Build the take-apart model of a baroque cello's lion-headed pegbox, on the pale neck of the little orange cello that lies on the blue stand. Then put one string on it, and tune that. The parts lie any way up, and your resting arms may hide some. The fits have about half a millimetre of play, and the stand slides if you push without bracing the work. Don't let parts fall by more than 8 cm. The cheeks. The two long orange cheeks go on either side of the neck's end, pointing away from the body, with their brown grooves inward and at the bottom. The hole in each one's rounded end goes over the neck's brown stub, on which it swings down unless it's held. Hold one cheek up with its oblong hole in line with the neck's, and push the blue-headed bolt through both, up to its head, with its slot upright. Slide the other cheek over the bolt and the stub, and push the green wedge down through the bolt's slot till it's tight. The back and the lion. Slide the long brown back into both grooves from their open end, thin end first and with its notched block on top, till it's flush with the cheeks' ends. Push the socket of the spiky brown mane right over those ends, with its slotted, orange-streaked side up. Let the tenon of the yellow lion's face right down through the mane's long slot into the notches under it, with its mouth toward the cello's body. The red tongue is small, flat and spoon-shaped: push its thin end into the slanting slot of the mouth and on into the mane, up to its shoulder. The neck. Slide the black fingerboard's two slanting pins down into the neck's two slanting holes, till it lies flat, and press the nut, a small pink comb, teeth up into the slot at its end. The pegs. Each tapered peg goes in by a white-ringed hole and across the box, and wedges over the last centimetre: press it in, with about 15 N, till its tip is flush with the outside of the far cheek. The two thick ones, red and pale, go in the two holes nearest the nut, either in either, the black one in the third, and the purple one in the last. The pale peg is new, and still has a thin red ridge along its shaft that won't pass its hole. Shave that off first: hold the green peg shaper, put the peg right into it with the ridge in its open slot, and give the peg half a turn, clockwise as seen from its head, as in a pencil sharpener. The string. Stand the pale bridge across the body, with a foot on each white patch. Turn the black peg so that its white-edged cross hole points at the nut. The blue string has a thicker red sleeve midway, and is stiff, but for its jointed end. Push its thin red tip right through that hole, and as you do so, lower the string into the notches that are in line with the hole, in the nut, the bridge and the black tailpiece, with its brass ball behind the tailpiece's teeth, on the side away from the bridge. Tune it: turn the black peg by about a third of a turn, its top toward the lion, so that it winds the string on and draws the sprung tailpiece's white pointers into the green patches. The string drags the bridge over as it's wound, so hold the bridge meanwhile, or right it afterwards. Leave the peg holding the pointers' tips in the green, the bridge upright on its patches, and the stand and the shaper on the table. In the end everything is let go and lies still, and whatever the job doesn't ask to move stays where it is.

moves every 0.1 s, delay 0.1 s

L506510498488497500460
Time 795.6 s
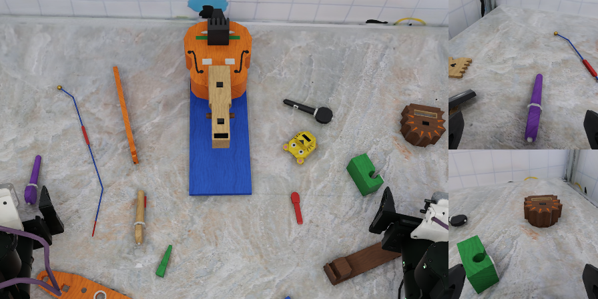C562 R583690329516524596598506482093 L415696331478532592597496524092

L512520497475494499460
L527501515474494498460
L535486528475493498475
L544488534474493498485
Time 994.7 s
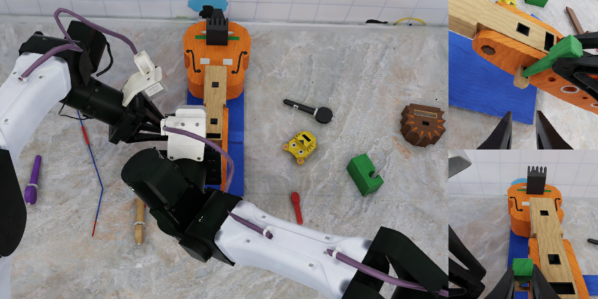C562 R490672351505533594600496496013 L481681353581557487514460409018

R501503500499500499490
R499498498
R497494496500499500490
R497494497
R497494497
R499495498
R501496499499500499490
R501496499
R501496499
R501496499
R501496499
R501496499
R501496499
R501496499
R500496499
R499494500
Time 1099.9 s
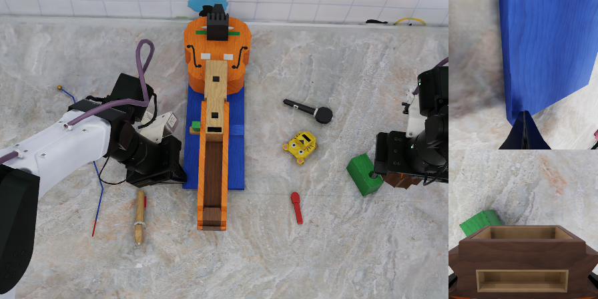C562 R575688337502596527599502487078 L486706343559580498580441499000

R458496441504509499490 L506495503502501496500
R456499442504510499490 L506495503502501496500
R456502442503510498490 L506496503502501497500
R454507445503510498490 L504497502
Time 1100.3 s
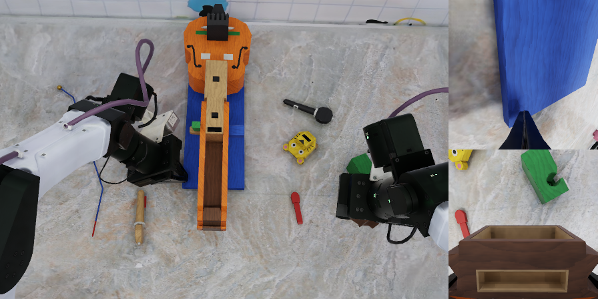C562 R552683317499594534600504491078 L487706344561579499579439498000

R453509449503511498490 L503498501
R449513456504510499490 L502498501
R446515462505509499490
R442521471505508498490
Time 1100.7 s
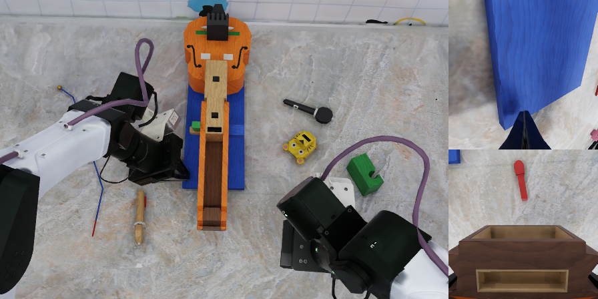C562 R532684302496593536600506496078 L487705344562579499578438498000

R437524481505507498490
R434522494507505499490
R432521503509504501490
R443521510509503501490
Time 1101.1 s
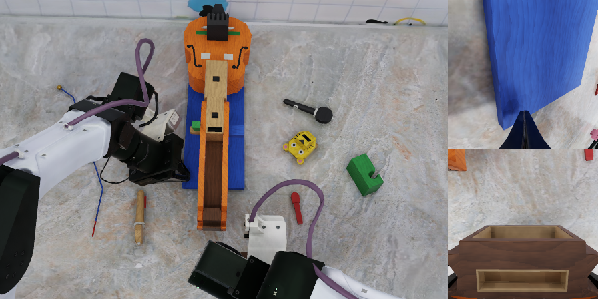C562 R507693294499593537600501500078 L487705344562579499578438498000

R453521513508503500490
R473515517506503499490
R486509520506503499490
R497505523505503499490
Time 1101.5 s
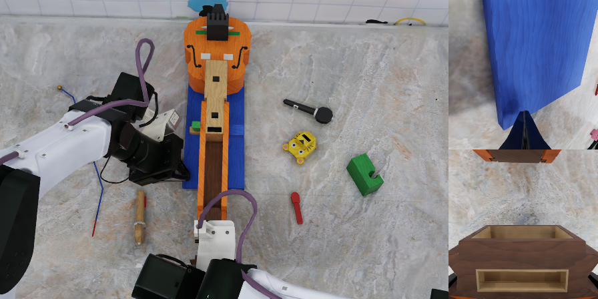C562 R497697296498592538600502501078 L487705344562579499578438498000

R501503525505503498490
R503503529504503498490
R504503531504504497490
R504505524504503497490
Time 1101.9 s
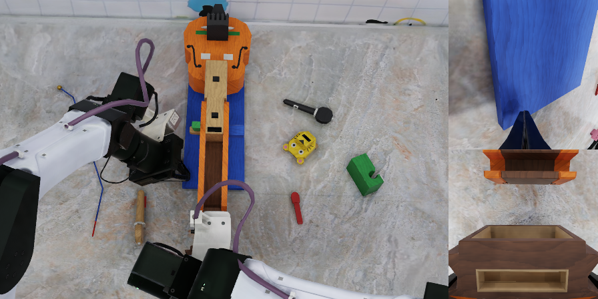C562 R496695301497592540600503499078 L488705344562578499578438498000

R504507516503502497490
R505508511503501496490
R505508510503501497490
R505508510503502497490
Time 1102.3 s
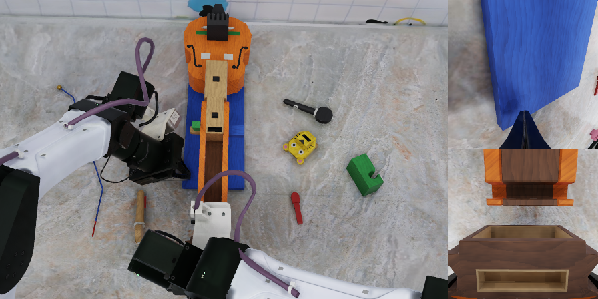C562 R496695302497592540600503499078 L488705344562578499578438497000

R505508510503502497490
R505508509503502497490
R504506507502501498490
R503503504
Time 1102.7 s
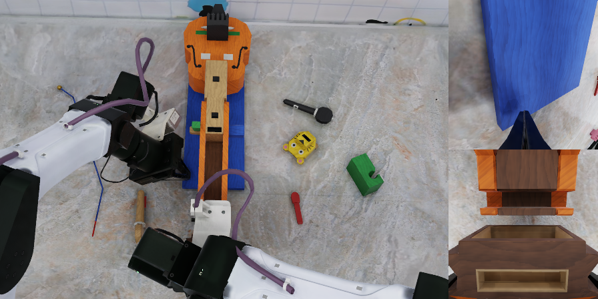C562 R497696305499591542600501498078 L488705344562578499578438497000

R503502501
R503503499
R503503498
R503503498
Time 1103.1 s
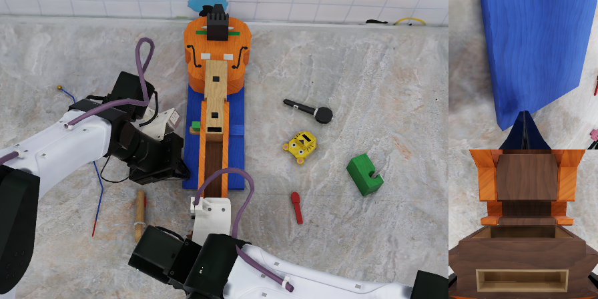C562 R497696305500591543600501498078 L488705344562578499578438497000

R502502498
R502501499
hold
hold
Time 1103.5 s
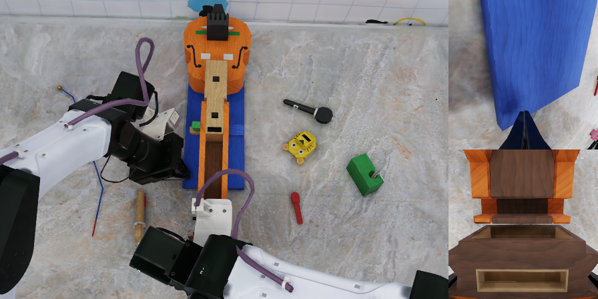C562 R498697305500591542600501498078 L488705344562578499578438497000

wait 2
R500499502
R499498505
R499498505
R498498503
R496498501
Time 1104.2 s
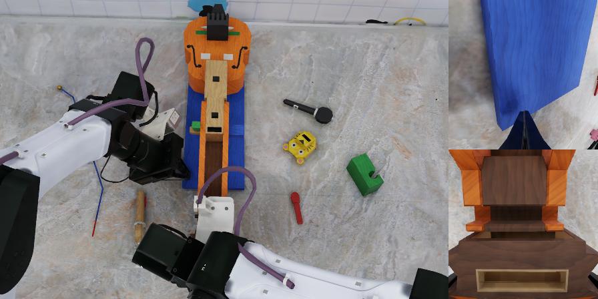C562 R498697306501591542600500498078 L488705344562578499578438497000

R496498500
R496497500
R496498500
R496498500
R496498500
R496497500
R497498499
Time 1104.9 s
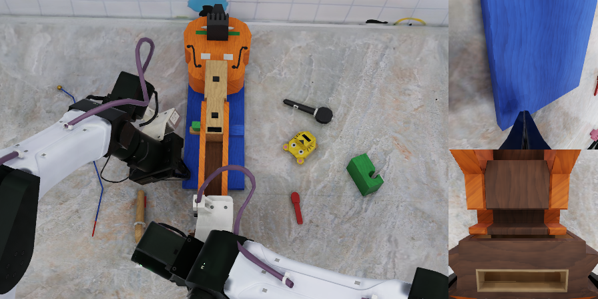C562 R498697306500591542600501498078 L488705344562578499578438497000

hold
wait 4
L499503502
L498506503500499500500
L497508502
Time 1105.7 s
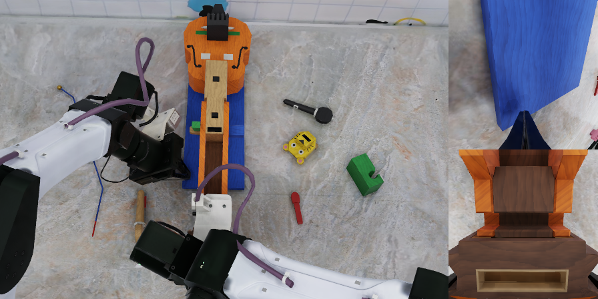C562 R497696307500590543600501498078 L488705345562578499578438498000

L496509501
R501500501 L493514498498499503500
R501500503 L489520494497498506500
R501500503 L482532486493498512500
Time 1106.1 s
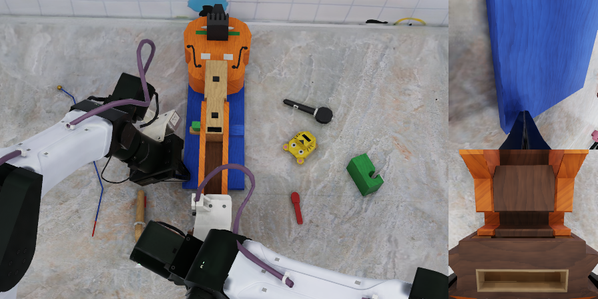C562 R497696306500591542600501498078 L487707344561579498579439498000

R500500502 L475541479490497516500
R500499503 L465554470485497521500
R500499503 L455566461482497527500
R501499502 L450574454479497530500
R501499502 L445581447476497533500
R501499503 L446580448476497532500
R501499504 L448578450477497531500
R501499503 L448576450478497531500
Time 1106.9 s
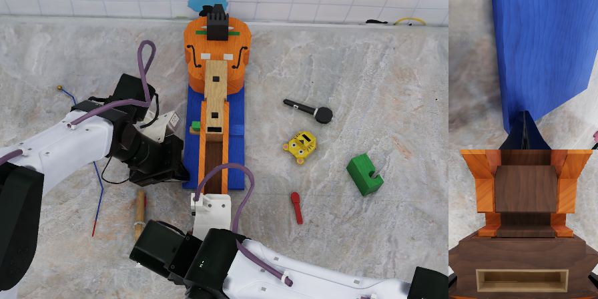C562 R497696307500591542600501498078 L487707344561579498579439498000

L449576450478498531500
R500499503 L448576450478497531500
R500499505 L448577450477497531500
R500499505 L448577450477497531500
R500499505 L448578450477497531500
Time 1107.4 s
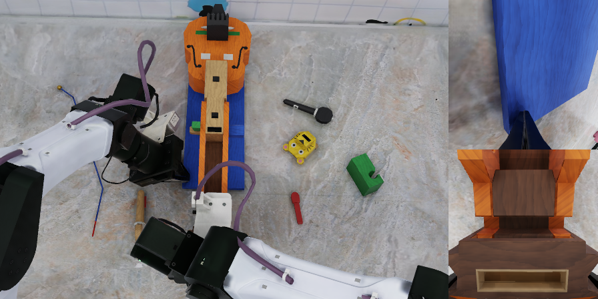C562 R497696307500591541600501498078 L487707344561579498579439498000

R501499505 L448576450478497531500
R501499505 L448575450478497531500
R501499505 L448576450478497531500
R501499505 L448578450477497531500
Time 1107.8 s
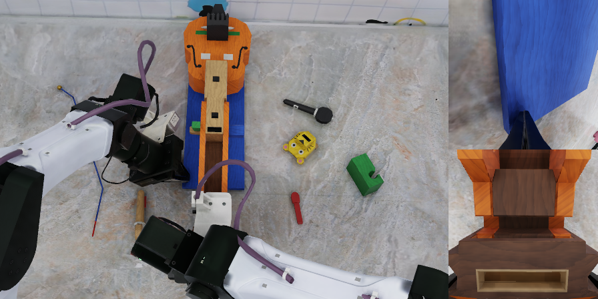C562 R497696307500591541600501499078 L487707344561579498579439498000

R501499505 L448578450477497531500
R500499505 L448578450477497531500
R500499505 L448576450478497531500
R500500501 L448576450478497531500
R499502497 L448576450478497531500
R499502497 L448578450477497531500
R499502497 L448578449477497531500
R499500502504501500490 L448577450477497531500
R499498506505502501490 L448576450478497531500
R499496508506503501490 L448577450477497531500
R499494510507503502490 L448577450477497531500
R500495510507503502490 L448578449477497531500
R500496510507503502490 L449576450478498531500
R500497510506503501490 L449576450478498531500
R499498510506503501490 L448576450478497531500
R498497509506502501490 L448576450478497531500
R496496508506502501490 L448577450477497531500
R498495509506502501490 L448578450477497531500
R500494511506503501490 L448577450477497531500
R501497509505502501490 L448576450478497531500
R502499506503502501490 L448576450478497531500
R500500504503501500490 L448576450478497531500
R499501502502500500490 L448578450477497531500
R499501502 L448578450477497531500
R499501502 L448578450477497531500
R499501502 L448576450478497531500
R499501502 L448576450478497531500
R499501502 L448576450478497531500
R499500502 L448578450477497531500
R499501502 L448578450477497531500
R499501502 L448577450477497531500
R499501502 L448576450478497531500
R499501496501500500490 L448576450478497531500
R499502489499499500490 L448577450477497531500
R499502490 L448578450477497531500
R499501491 L448577450477497531500
R499502493501500500490 L448576450478497531500
R499502494502501500490 L448576450478497531500
R499502495 L448576450478497531500
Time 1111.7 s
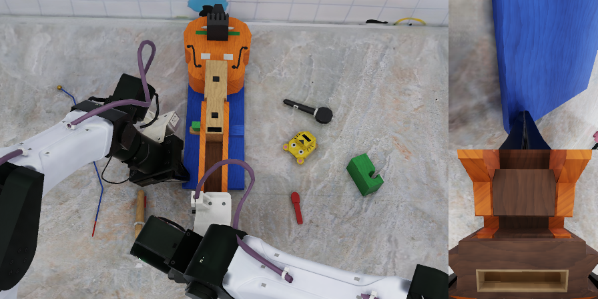C562 R497696307500591541600500499078 L487707344561579498579439498000

R500502495 L448577450477497531500
R499501495 L448578450477497531500
R499501494 L448578450477497531500
R499501494 L448576450478497531500
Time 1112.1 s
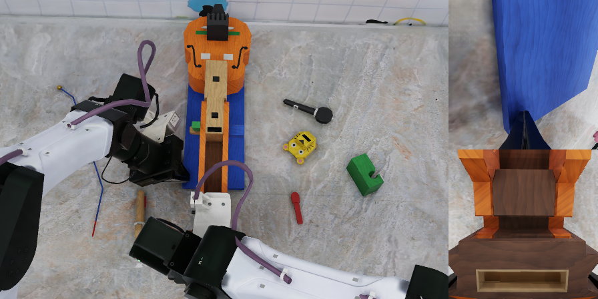C562 R497696307501591542600500499078 L487707344561579498579439498000

R500502495 L448576450478497531500
R500501496 L448576450477497531500
R500501495 L448578449477497531500
R501501495 L448577450477497531500
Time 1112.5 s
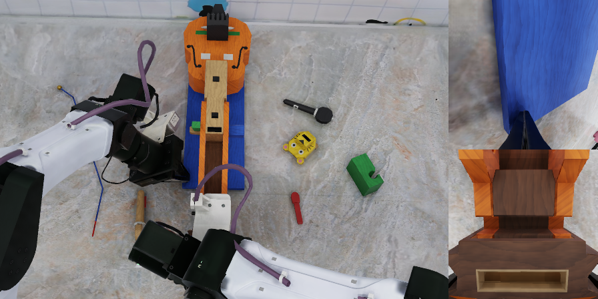C562 R497697307501590544600500498078 L487707344561579498579439498000

R501501495 L448576450478497531500
R501500496 L448577450477497531500
R502500496 L448577449477498531500
R502500496 L448578449477497531500
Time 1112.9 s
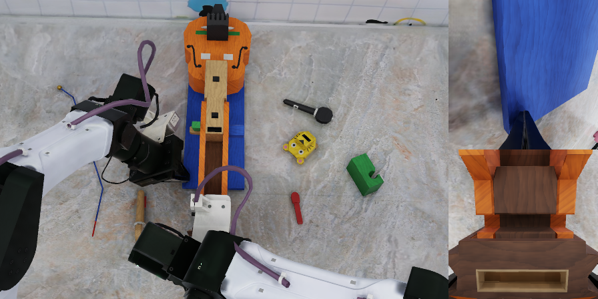C562 R497697307501590543600500498078 L487707344561579498579439498000

R502500496 L449576450478498531500
R502500496 L449576450478498531500
R501499497 L448576450477497531500
R500499498 L448576450478497531500
R500498499 L448576450478497531500
R500498499 L448576450477497531500
R500498499 L447578450477497531500
